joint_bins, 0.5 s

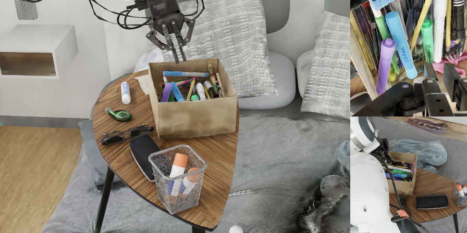R joints 21 38 9 -65 -32 104 132, 718 258 162, 28 -33 -90, 95 -4 31, 15. Camera 656 -1123 820, 3 86 -52, 100 -4 -1

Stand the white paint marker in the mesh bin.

90 137 150 119 166 172 80 45
